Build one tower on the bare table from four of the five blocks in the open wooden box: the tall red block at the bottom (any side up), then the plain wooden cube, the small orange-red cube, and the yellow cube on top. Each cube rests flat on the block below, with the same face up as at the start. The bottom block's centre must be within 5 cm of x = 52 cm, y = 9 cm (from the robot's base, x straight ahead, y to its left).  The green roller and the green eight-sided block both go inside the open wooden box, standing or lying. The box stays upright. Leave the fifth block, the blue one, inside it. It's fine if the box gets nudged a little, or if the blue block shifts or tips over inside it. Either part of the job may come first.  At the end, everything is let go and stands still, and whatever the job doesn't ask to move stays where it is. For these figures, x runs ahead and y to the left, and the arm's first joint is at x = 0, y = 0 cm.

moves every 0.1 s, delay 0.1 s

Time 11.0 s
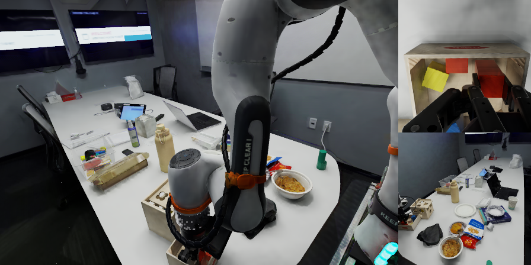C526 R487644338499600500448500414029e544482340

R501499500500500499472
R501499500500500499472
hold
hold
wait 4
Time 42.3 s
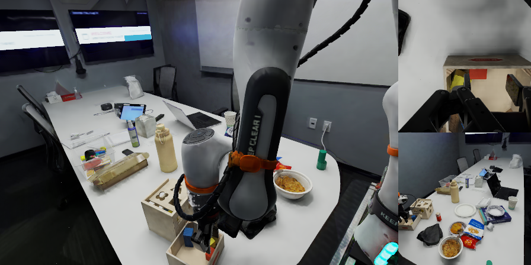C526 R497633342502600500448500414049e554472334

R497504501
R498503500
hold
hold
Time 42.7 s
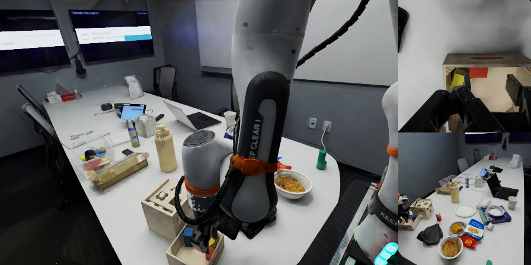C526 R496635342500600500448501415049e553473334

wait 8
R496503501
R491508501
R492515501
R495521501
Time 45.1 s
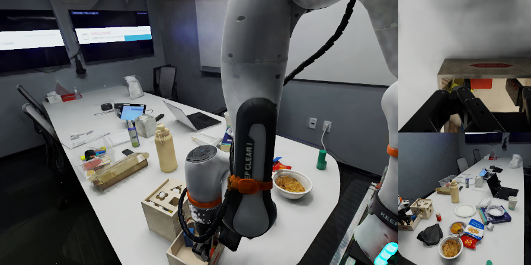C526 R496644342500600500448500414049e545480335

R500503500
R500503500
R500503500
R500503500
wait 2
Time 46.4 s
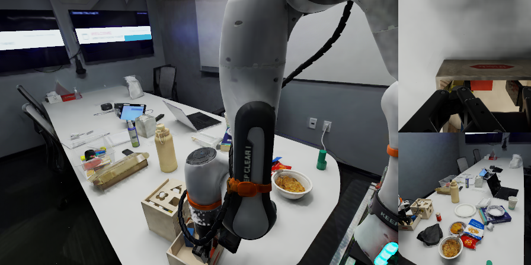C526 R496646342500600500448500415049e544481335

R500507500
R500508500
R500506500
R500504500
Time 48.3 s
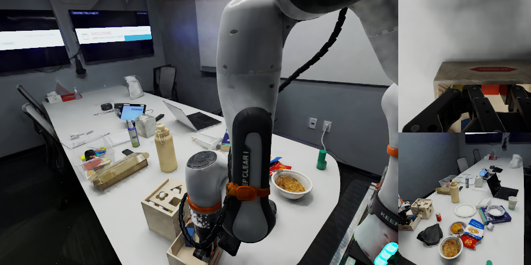C526 R496648342500600500448500415028e542483335

hold
hold
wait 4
R502494499
R503489499
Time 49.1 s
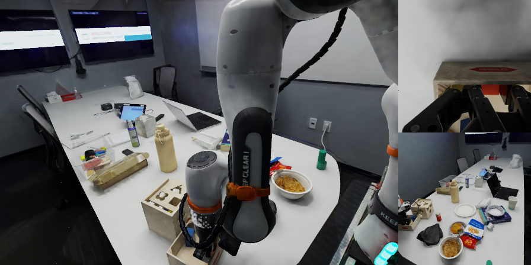C526 R496648342500600500449500414028e543482335

R500477499
R496465499
R493446500
R494432500500502499490
R505426513499504498490
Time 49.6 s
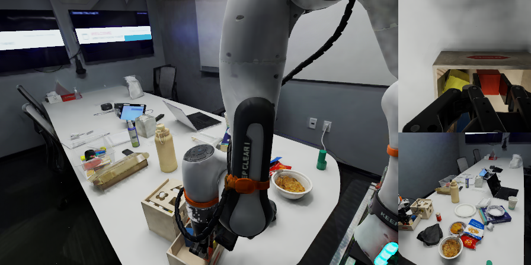C526 R492639342498600501449500414028e549477335

R518426526499506498490
R527441537499507498490
R531456542499507498490
R531468540498506498490
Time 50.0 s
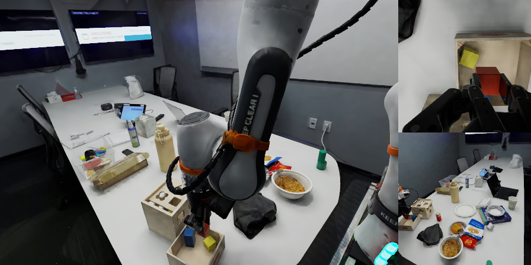C526 R493624350498600501445500416028e560468335

R524480526498504498490
R519484527498504498490
R517487530498505498490
R516487537498506498490
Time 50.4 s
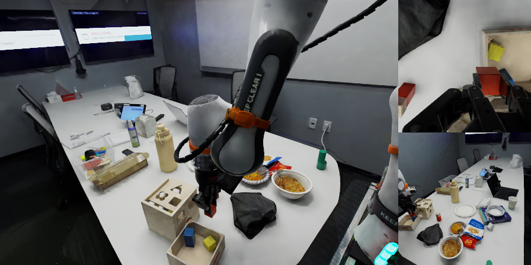C526 R499619362499600501442500419028e568464337

R513487530498505498490
R510488533498504499490
R506488535498504499490
R505489541498505499490
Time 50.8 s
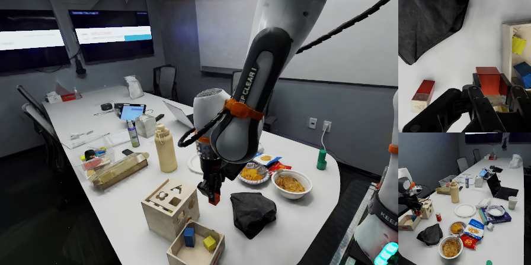C526 R503618372499600501439500421028e569464340

R504491533498505499490
R502494535498505498490
R500497537498505498490
R499499542497505498490
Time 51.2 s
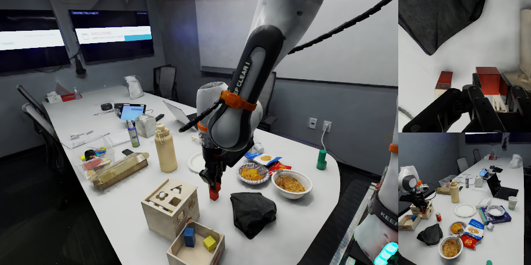C526 R505616384499600502436501423028e570464342

R498500534497504498490
R495503536497504498490
R492505536497504499490
R491506534497504499490
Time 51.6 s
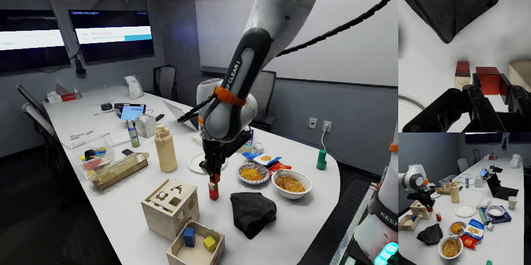C526 R505616396499600502433501426028e568467347

R492510531497504499490
R493512526497503499490
R493512520497503499490
R494509514497502499490
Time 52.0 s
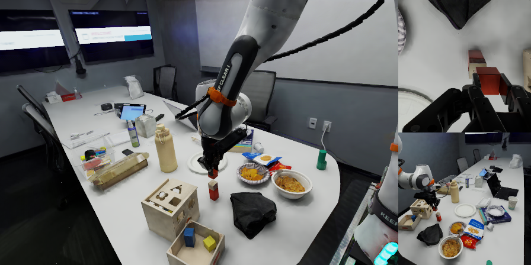C526 R504619405499600502431501427028e565470351

R495509508497502499490
R496509503497501499490
R497509501497501499490
R498509500
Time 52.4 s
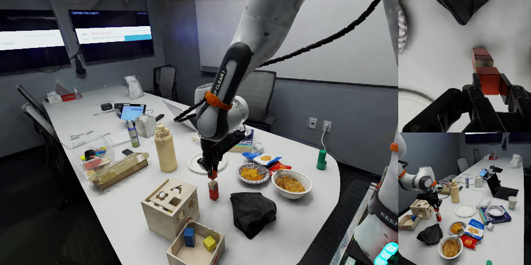C526 R503622407500600502431501428028e563472353

R497506500
R497506500
R496506501
R496505501
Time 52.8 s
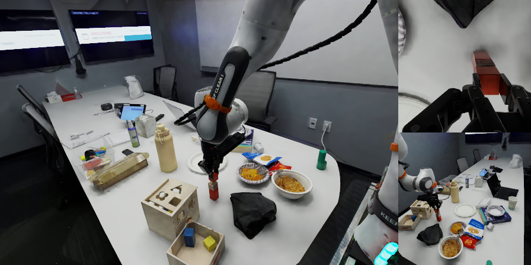C526 R504624406501600501431502427028e561473354

R495504501
R495502502
R494500502
R494499502
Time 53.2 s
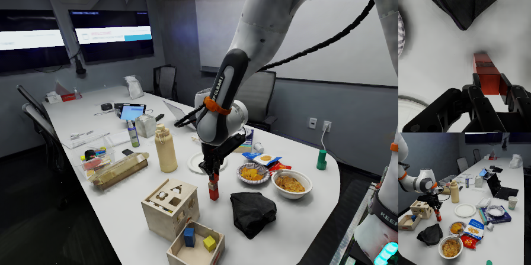C526 R504626406502600500431502427028e561474355

R494499502
R495500502
R497500501
R498501500
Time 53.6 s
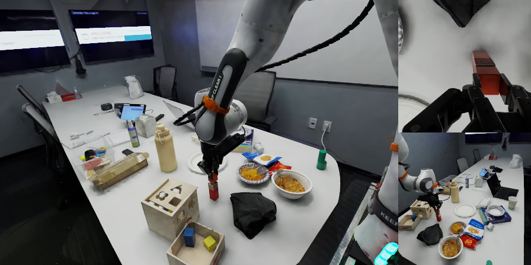C526 R503625407500600500430500428028e561474355

hold
hold
hold
hold
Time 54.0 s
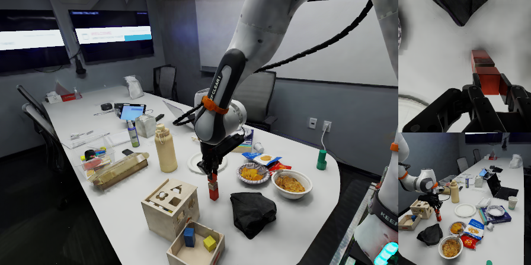C526 R503626407500600500430500428028e560475355

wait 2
R500502500
R498504500
R498507500
R498508500
R498507500
R498505501
R499503501
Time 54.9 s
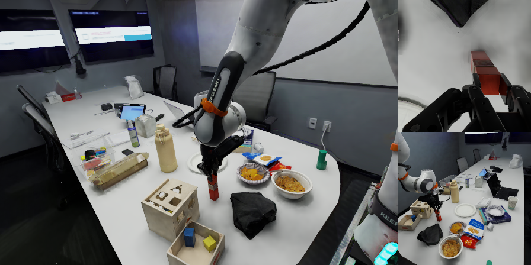C526 R503628406501600499430500428028e559475356

R499501501
hold
hold
hold
hold
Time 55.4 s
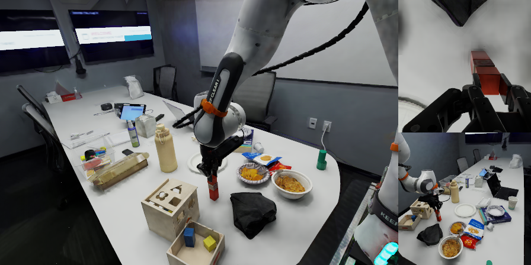C526 R502628407500600499430500428028e559476356

R500500500500500500521
R500500500500500500521
R500500500500500500521
R500500500500500500514
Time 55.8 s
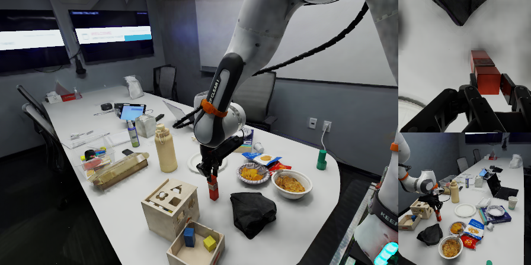C526 R502628407500600500430500428039e559476356

R500500500500500500505
hold
hold
hold
hold
hold
R500500500
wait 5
R503492497
R506485495
R505479487500492500500
R504474479500485499500
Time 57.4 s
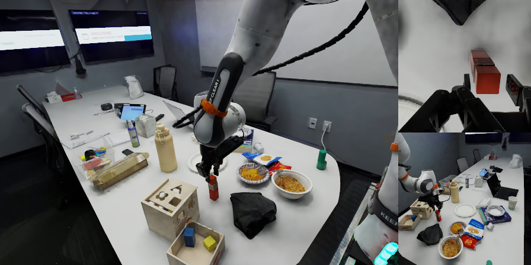C526 R502627407500600500431500428049e559475356

R502476471500478498500
R501479466500475497500
R502484462500474496493
R503488461500473496493
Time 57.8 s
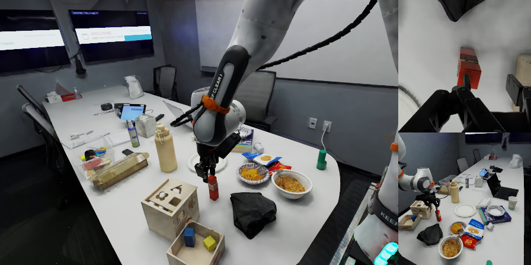C526 R499623401499600500446500416048e562473353

R505491460500473496494
R506492460500473496500
R507492461500473496500
R506492462501473496500
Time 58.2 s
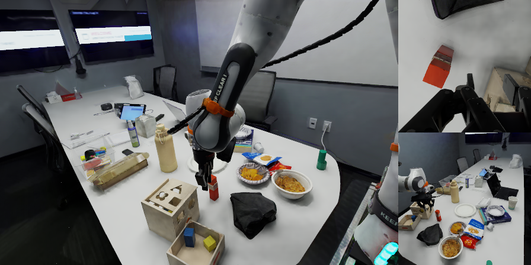C526 R496623388501600500474500403042e562471350

R506493463501473496500
R506493463501473497500
R506494463501473497500
R506495464502472497500
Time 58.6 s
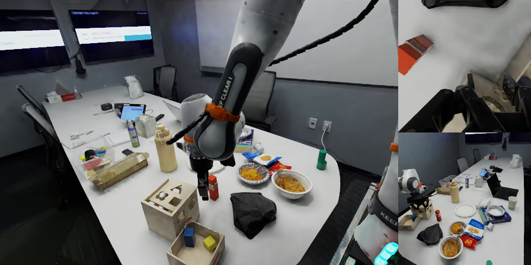C526 R495623379502600500497500400042e562470348

R505496465502472497500
R504497466502473498500
R502499467502473498500
R501501469502473498500
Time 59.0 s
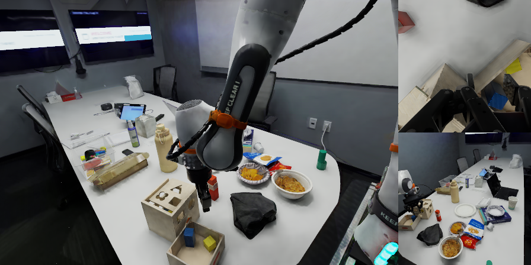C526 R494624367504600500525499403042e561470345

R499504470502473499500
R497508472502474499500
R499508481502480499500
R501511485501483499500
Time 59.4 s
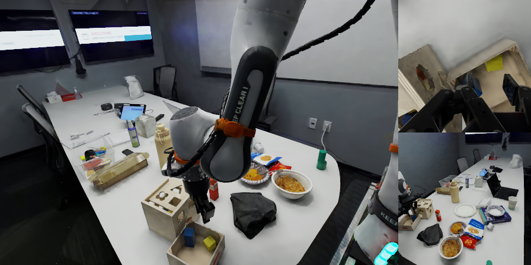C526 R492626357505600502551499414042e559470343

R502513489501484499500
R502513490501485499500
R502512491502487499500
R501508494502491500500
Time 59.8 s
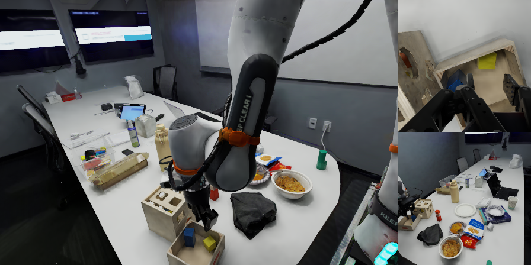C526 R492630353506600503562499422042e557472343

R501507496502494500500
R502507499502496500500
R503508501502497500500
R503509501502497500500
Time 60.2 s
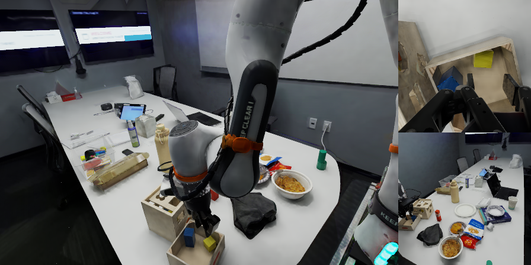C526 R492632351505600503565499424042e555473343

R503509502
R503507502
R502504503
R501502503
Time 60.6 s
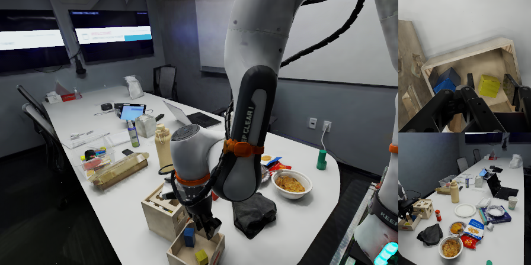C526 R493634351505600503566498425042e554474344

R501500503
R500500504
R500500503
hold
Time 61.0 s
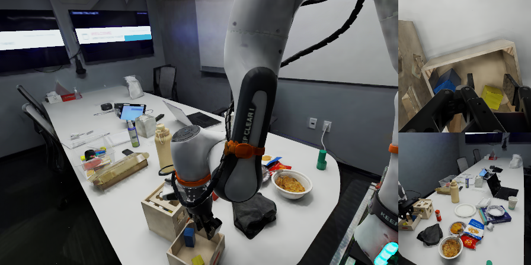C526 R493634352505600504568499426042e553475343

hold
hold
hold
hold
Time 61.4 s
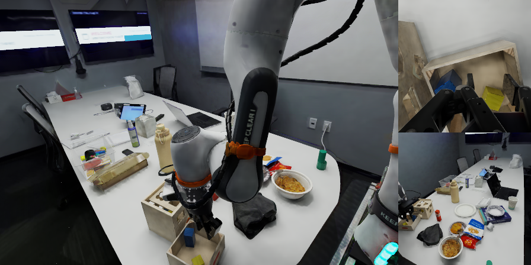C526 R493634352505600505567500426042e553475343

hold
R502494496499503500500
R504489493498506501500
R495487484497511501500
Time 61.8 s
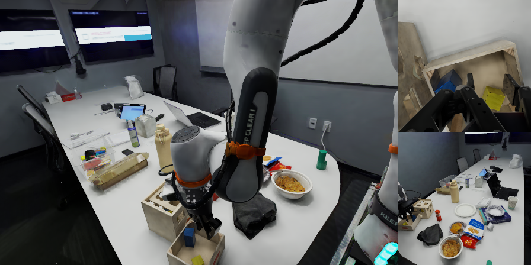C526 R493634352505600505566500425042e553475343

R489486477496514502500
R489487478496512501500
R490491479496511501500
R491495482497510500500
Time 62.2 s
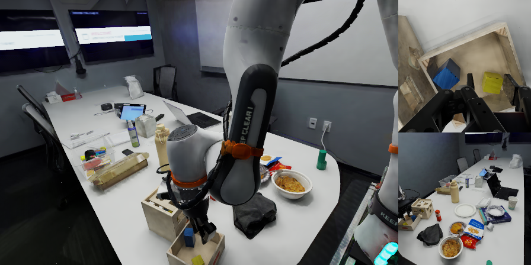C526 R489632346503600501556499417042e554474342

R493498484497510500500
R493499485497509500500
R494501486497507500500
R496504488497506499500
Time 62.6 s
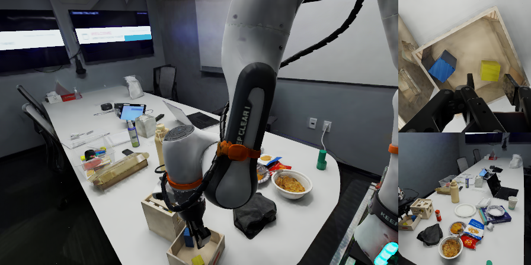C526 R486631343501600500549499413042e553474341

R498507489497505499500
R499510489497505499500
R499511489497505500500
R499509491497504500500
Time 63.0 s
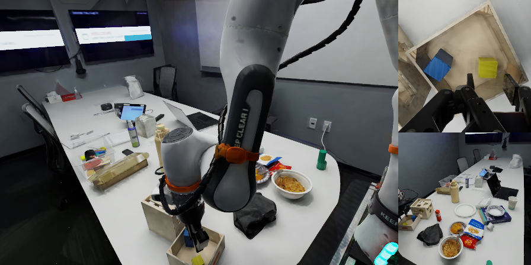C526 R486632341502600499546498411042e552475341

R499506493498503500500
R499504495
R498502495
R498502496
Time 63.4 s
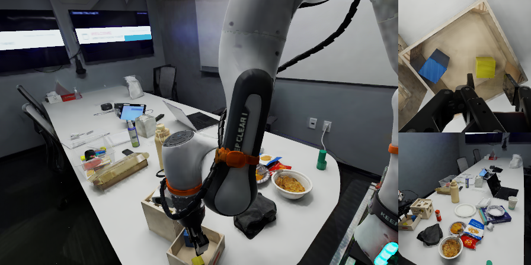C526 R486634340501600498544498410042e551476341

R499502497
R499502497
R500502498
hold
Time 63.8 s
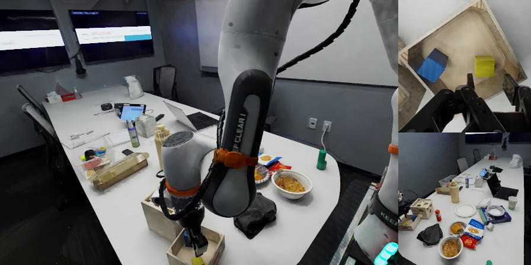C526 R486634339502600497542497409042e551476341

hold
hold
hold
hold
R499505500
